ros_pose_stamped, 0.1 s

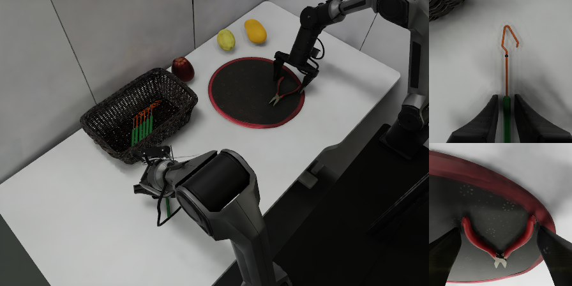R 354 -262 21, -5 34 -94, -99 -12 1, 87. L 353 255 13, 27 -20 -94, -59 -80 0, 17. Camera -14 451 839, 38 -39 -84, -71 -71 1
right_pose: {position: {x: 0.3537, y: -0.2615, z: 0.0207}, orientation: {x: -0.738, y: 0.652, z: 0.133, w: 0.111}}
right_gripper: {position: 0.0870}
left_pose: {position: {x: 0.3527, y: 0.2548, z: 0.0132}, orientation: {x: 0.936, y: -0.308, z: 0.160, w: 0.054}}
left_gripper: {position: 0.0170}

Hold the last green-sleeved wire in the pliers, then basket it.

right_gripper: {position: 0.0880}
left_pose: {position: {x: 0.3538, y: 0.2542, z: 0.0142}, orientation: {x: 0.938, y: -0.302, z: 0.157, w: 0.056}}
left_gripper: {position: 0.0000}
